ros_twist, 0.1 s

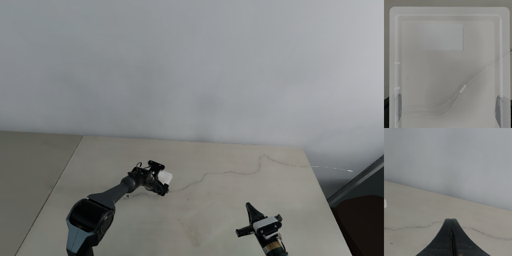R 241 -218 257, 93 34 -12, 35 -94 5, 0. L 385 166 75, 29 -11 -95, -37 -93 -1, 94. Camera -60 -3 964, 69 1 -72, 5 -100 3

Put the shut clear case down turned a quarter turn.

right_twist: {linear: {x: 0.000, y: 0.000, z: 0.000}, angular: {x: 0.00, y: 0.00, z: 0.00}}
right_gripper: {position: 0.000}
left_twist: {linear: {x: 0.089, y: 0.121, z: -0.010}, angular: {x: 0.01, y: 0.02, z: -0.14}}
left_gripper: {position: 0.087}
